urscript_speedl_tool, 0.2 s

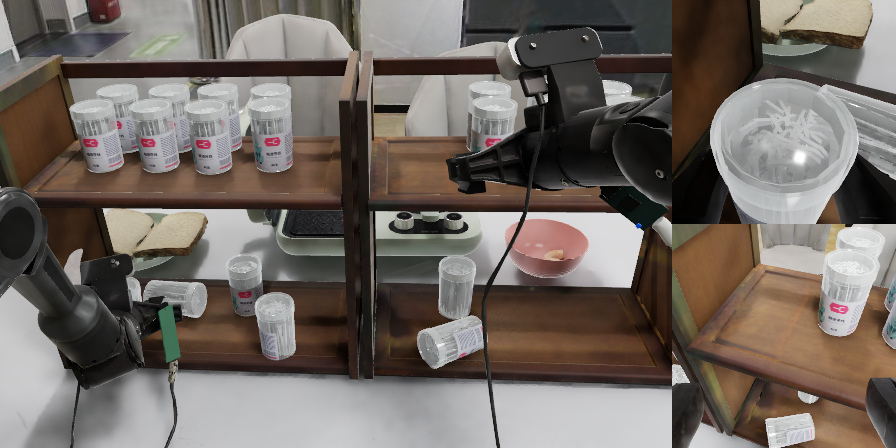R 154 249 542, -25 44 86, 96 -1 28, 83. L -310 530 688, -25 43 87, 96 1 27, 48. Camera 604, -2 50 86, 100 3 0

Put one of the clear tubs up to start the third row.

speedl(in_tool([0.000, 0.000, 0.000, 0.00, 0.00, 0.00]), a=5) # right
rq_move(0) # right
speedl(in_tool([-0.007, 0.097, -0.062, 0.37, 0.01, -0.19]), a=5) # left
rq_move(139) # left
